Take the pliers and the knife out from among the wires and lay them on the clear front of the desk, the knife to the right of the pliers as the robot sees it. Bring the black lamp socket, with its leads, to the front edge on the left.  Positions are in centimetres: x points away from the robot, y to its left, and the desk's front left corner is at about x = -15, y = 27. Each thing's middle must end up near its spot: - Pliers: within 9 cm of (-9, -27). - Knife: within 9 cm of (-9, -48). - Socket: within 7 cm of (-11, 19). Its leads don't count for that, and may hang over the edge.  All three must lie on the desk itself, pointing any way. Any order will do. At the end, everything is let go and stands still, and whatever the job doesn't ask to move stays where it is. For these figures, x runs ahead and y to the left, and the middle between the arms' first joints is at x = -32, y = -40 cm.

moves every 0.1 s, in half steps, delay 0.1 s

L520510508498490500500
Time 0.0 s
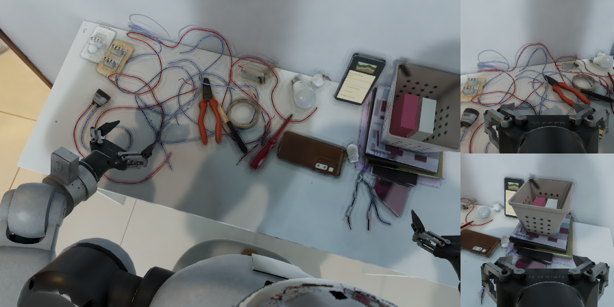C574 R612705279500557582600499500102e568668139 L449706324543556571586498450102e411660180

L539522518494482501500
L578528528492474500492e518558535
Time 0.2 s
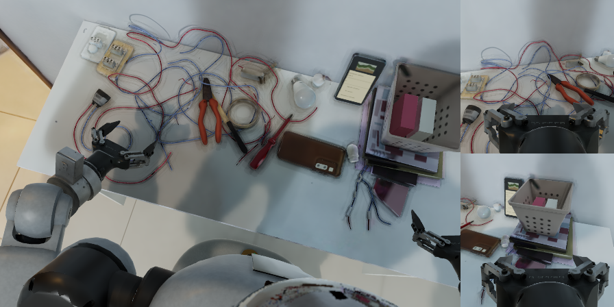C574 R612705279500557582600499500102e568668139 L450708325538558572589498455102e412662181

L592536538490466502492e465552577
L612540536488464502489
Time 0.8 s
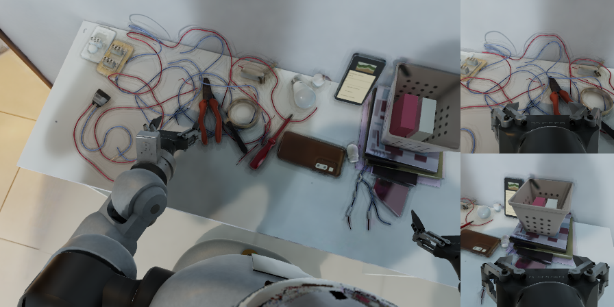C574 R612705279500557582600499500102e568668139 L472719337510565576599496490086e411683209

L610552528483466508500e642606631
L573526517493484504500e589554573
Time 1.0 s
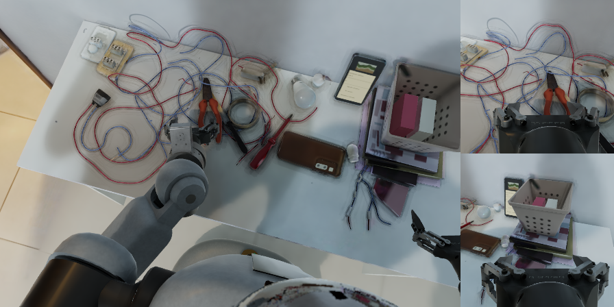C574 R612705279500557582600499500102e568668139 L481724339497569572600499505083e421694222

L526510505
L496502501
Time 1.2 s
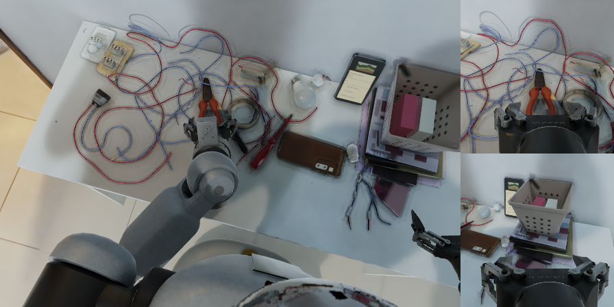C574 R612705279500557582600499500102e568668139 L488726341494571570600500508082e429699228

hold
hold
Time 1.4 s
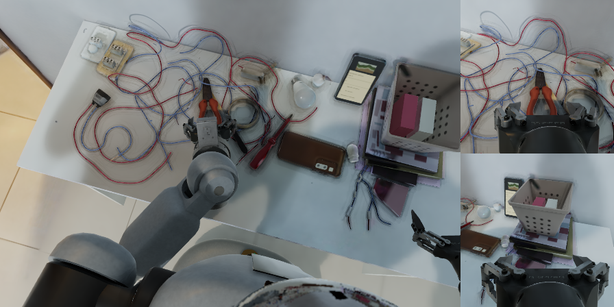C574 R612705279500557582600499500102e568668139 L488726341494571570600500508082e429699229

L494516518500498502494
L491532537500498502494
L488544548500498502489e471494557
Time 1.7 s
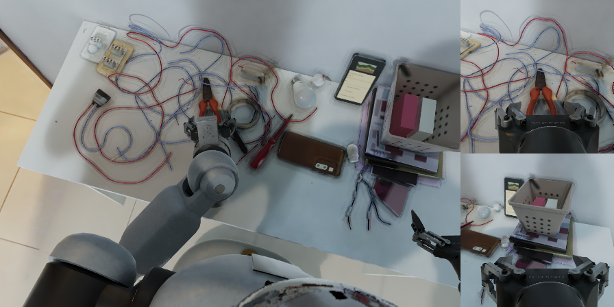C574 R612705279500557582600499500102e568668139 L487729344494571571600500509077e428699231

L486548550498496502492e465490567
L490538539498498502494
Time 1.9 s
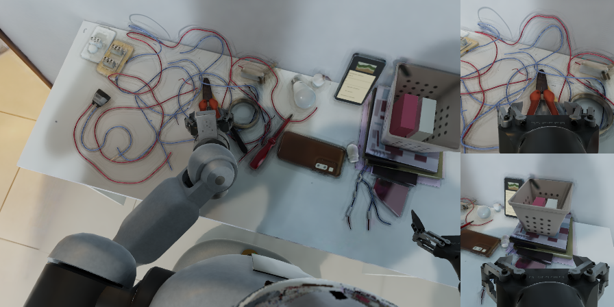C574 R612705279500557582600499500102e568668139 L486733348493571570599500510073e427698235

L497530525
L498528519
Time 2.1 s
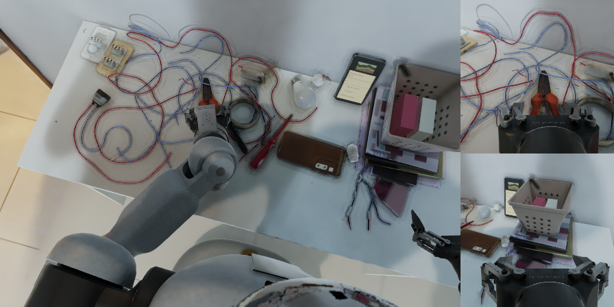C574 R612705279500557582600499500102e568668139 L485736351492571570599500511069e425698239

L496526519e475488534
L497516513500500502460e476488530
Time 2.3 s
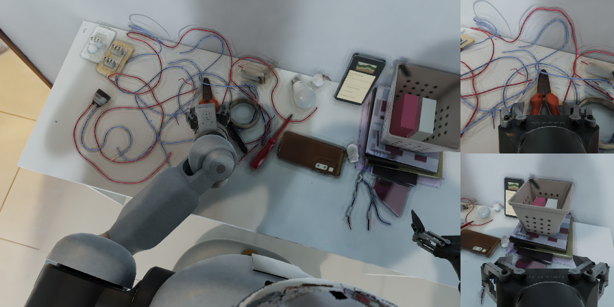C574 R612705279500557582600499500102e568668139 L485740354493571570599500511069e423697242

L495504507500500502460
L502502500500500500460
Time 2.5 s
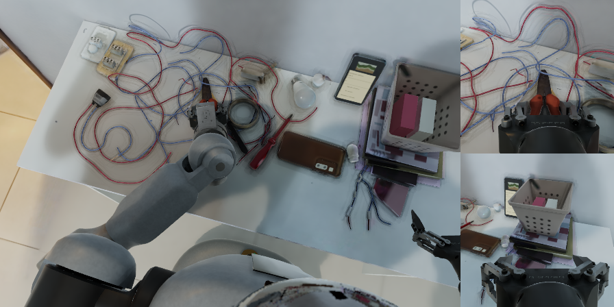C574 R612705279500557582600499500102e568668139 L485740354492571570599501511056e422697244

L502502498500500500460
L500502498500500500460
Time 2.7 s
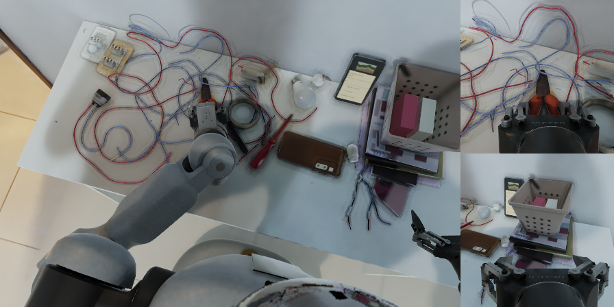C574 R612705279500557582600499500102e568668139 L485740355492571570599501511054e422697244

L500502500500500500460
L503492485
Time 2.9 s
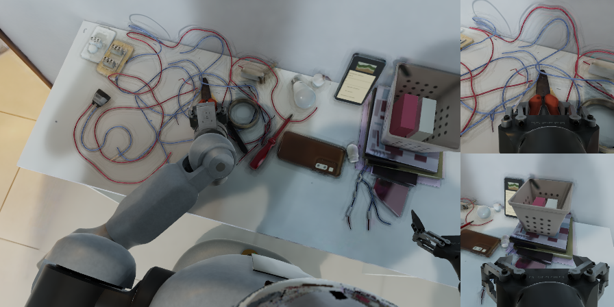C574 R612705279500557582600499500102e568668139 L485740355492571570599501511054e422697244

L504480472
L510478453
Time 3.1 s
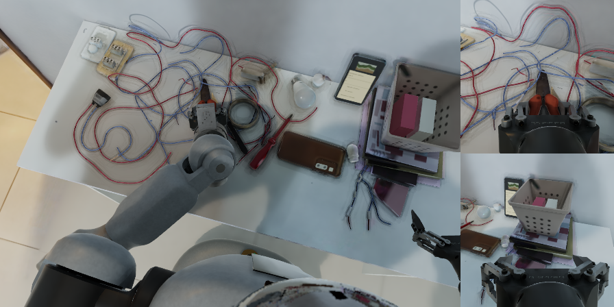C574 R612705279500557582600499500102e568668139 L484740353491571570599501511054e422697243

L514478442e482492475
L513470438e482492473
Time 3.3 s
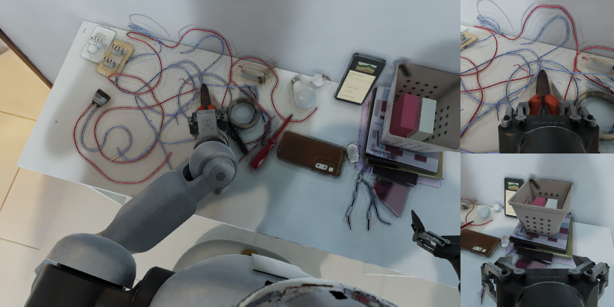C574 R612705279500557582600499500102e568668139 L486738345491571570599501511054e420696240

L511454445
L510448459
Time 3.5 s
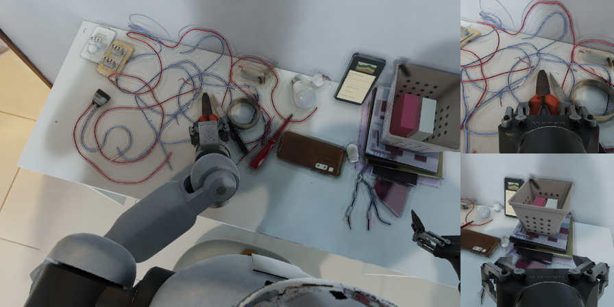C574 R612705279500557582600499500102e568668139 L486735339491571570599502511054e419695237

L509454467
L505470485
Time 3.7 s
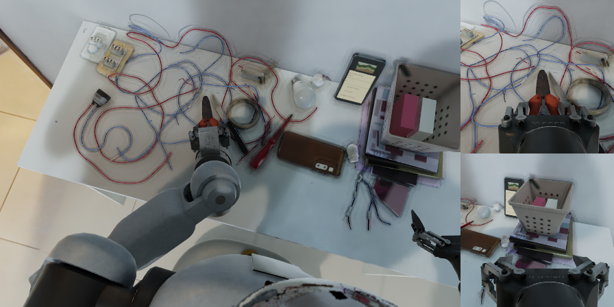C574 R612705279500557582600499500102e568668139 L486732336491571570599501511054e419695236

L503484497
L502492502
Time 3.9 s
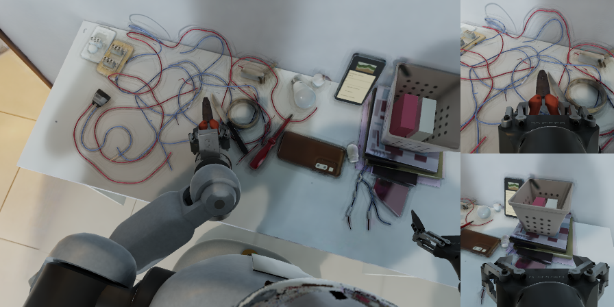C574 R612705279500557582600499500102e568668139 L487730335492571570599501511054e419695235

L502494502
L502496502
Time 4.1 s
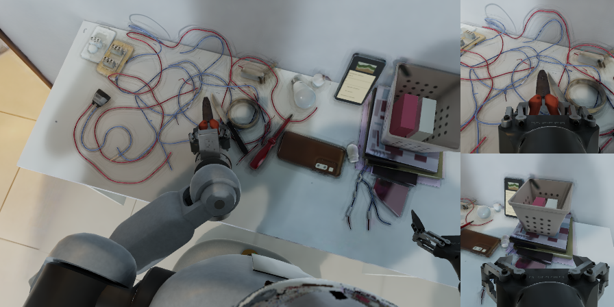C574 R612705279500557582600499500102e568668139 L487729335492571570599501511054e419695235

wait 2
L506498482500522500490
L511498463500542500490
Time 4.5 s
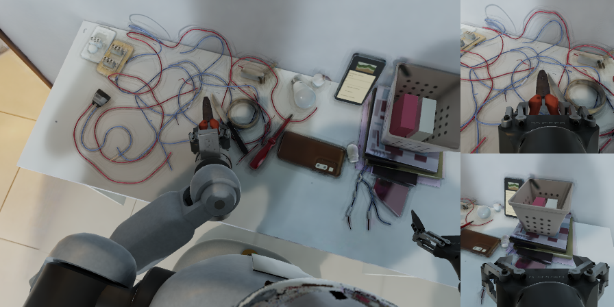C574 R612705279500557582600499500102e568668139 L489729334497571571600500505054e414692235

L506498450500548502490
L510496451500550500490
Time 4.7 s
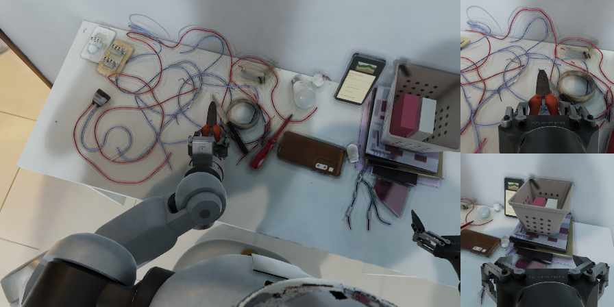C574 R612705279500557582600499500102e568668139 L489729329509571570599501487054e403684235

L510496451500550500490e378372551
L506496452500550500490e391362564
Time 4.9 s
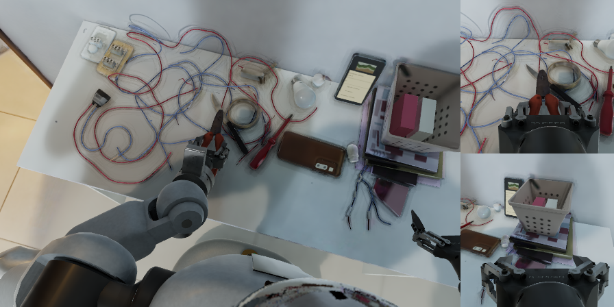C574 R612705279500557582600499500102e568668139 L491729325519571568596500473054e394676238

L510498449500552500490
L508500449500550502490
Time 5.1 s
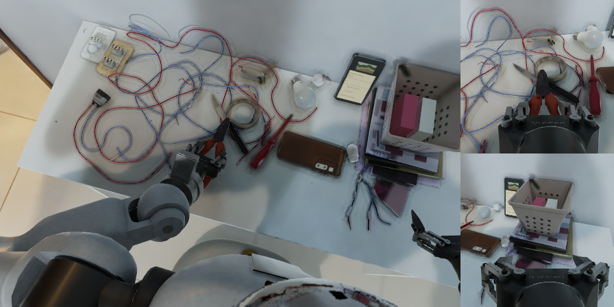C574 R612705279500557582600499500102e568668139 L492729320532571563589500455054e383662244

L508500451502550502490
L508500451500550500490
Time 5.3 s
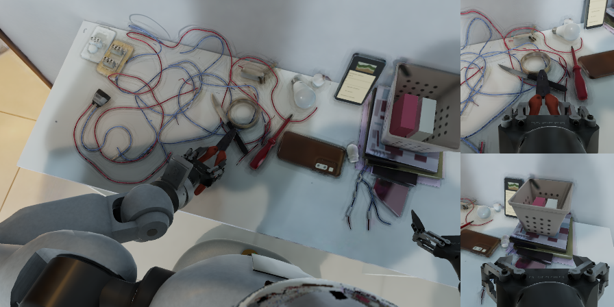C574 R612705279500557582600499500102e568668139 L493729315543571556579500439054e377648250

L506502452500550500490
L505502456500550502490
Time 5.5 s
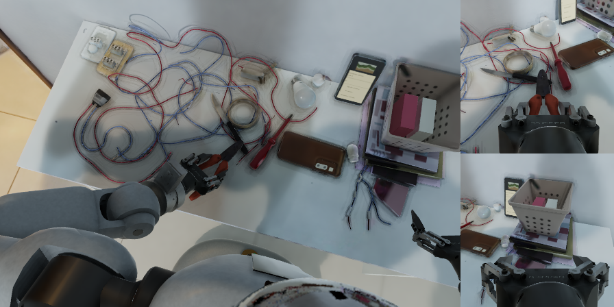C574 R612705279500557582600499500102e568668139 L495728309553571547566500425054e374636257

L505506454500550502490
L505506456502550500490
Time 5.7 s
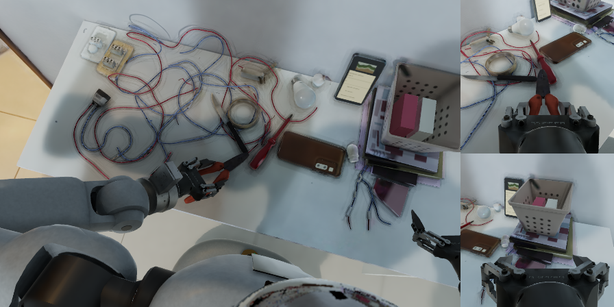C574 R612705279500557582600499500102e568668139 L496729302563571533547500412054e374625263

L504516462500542500490
L502526469500534502490
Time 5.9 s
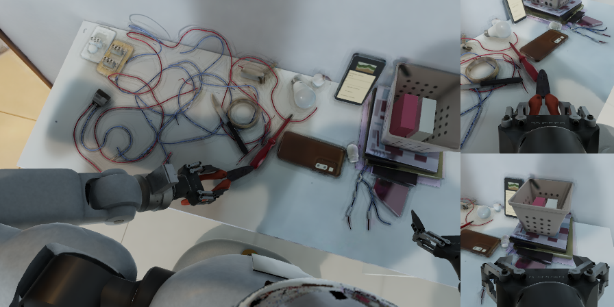C574 R612705279500557582600499500102e568668139 L497730297567571522531500405054e374623265

L500534482500518502490
L500538490
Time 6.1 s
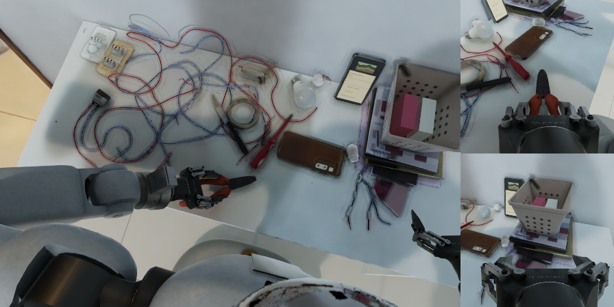C574 R612705279500557582600499500102e568668139 L498732295568571517524501403054e374625264

L501540494
L500540498
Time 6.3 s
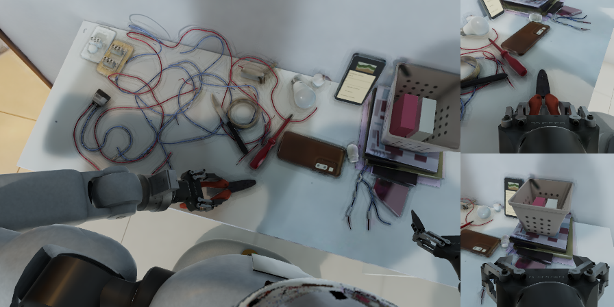C574 R612705279500557582600499500102e568668139 L498737294568571516523500403054e374631261

L497524505
L497510503
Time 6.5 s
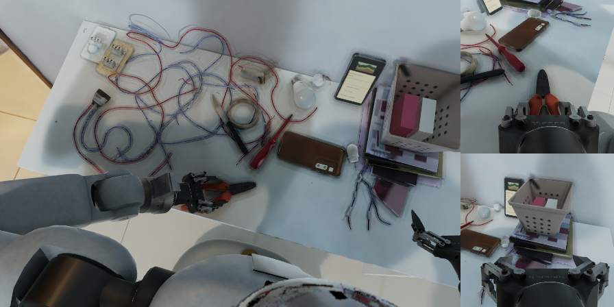C574 R612705279500557582600499500102e568668139 L498739294568571516523500403054e374634259

hold
hold
